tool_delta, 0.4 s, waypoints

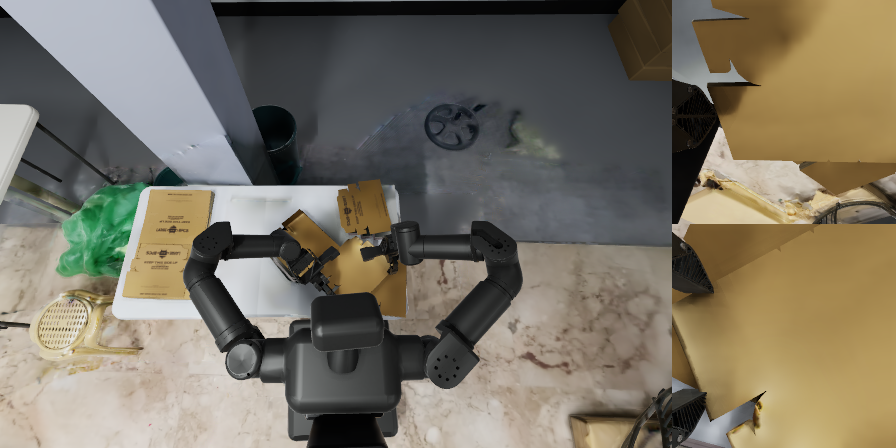R 203 1234 274, 0 99 -10, -26 10 96, 84. L -9 1219 118, 48 75 -45, 52 -66 -55, 0. Camera 1314, 0 94 33, 100 0 0

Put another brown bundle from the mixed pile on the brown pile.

R484496501504500475499 L536544535493520483500
